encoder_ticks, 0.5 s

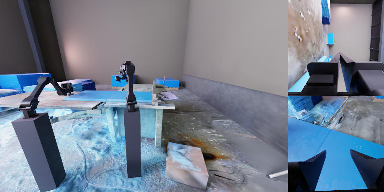R joints 11 91 77 -31 0 -1, 439 -313 199, 70 15 -70, 20 -98 0, 65. L joints -1 142 84 60 -3 -89, 649 396 97, 100 3 3, -3 -1 100, 0. Camera -842 -387 378, 95 -14 -28, -15 -99 0
2173,3080,2928,1696,2043,2042,65,2037,3664,3002,2728,2019,1032,0

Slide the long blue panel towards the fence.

2173,3080,2928,1696,2043,2042,65,2019,3662,2996,2732,2028,1026,0
